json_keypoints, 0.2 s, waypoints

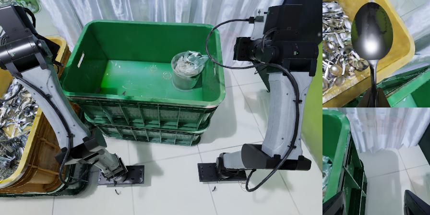R 330 -254 522, 78 -6 -62, -8 -100 0, 59. L 311 411 534, 63 45 -63, 77 -48 42, 6. Camera -120 33 941, 48 0 -87, -3 -100 -2
{"right": {"points": [236.5, -246.0, 596.2, 333.3, -214.1, 521.4, 327.1, -293.0, 521.6]}, "left": {"points": [235.6, 356.1, 610.6, 320.5, 404.3, 539.8, 300.7, 416.7, 529.0]}}

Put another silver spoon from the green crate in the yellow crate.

{"right": {"points": [236.4, -245.9, 596.3, 333.3, -213.5, 521.7, 327.0, -293.2, 521.9]}, "left": {"points": [232.2, 422.1, 611.3, 314.6, 473.8, 540.5, 299.2, 483.8, 532.6]}}
